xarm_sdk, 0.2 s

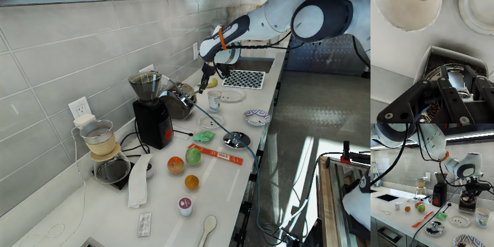R 722 -368 165, 37 -1 -93, -34 93 -14, 27. Camera 303 535 593, 43 -72 -54, -88 -47 -7
arm.set_servo_cartesian([721.8, -368.2, 165.1, -171.4, 20.3, -157.2])
arm.set_gripper_position(263)

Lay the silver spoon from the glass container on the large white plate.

arm.set_servo_cartesian([688.9, -392.6, 199.2, -171.4, 19.9, -156.6])
arm.set_gripper_position(0)
